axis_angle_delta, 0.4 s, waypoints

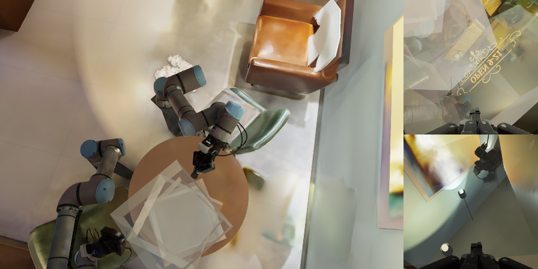R 611 -357 742, 27 72 63, -95 11 28, 1. L 645 -13 759, 18 -91 -37, 79 -9 60, 0. Camera 775 -105 1799, -21 21 -95, 71 70 0

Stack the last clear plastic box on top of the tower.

right position: 0.3 0.7 -1.0; rotation: -0.98 -0.17 0.02 1.8; gripper: 0.0
left position: 0.5 -0.2 -1.1; rotation: 0.75 0.08 -0.66 1.0
